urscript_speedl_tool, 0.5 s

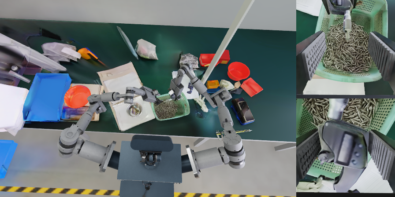R 214 1158 607, 0 100 -1, -58 0 82, 52. L 99 1076 551, 60 77 21, 33 0 -94, 50. Camera 1319, 1 89 45, 100 -1 0

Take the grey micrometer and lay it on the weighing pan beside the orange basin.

speedl(in_tool([0.000, 0.000, 0.000, 0.00, 0.00, 0.00]), a=5) # right
rq_move(219) # right
speedl(in_tool([0.012, 0.001, 0.144, 0.04, 0.01, -0.06]), a=5) # left
rq_move(132) # left
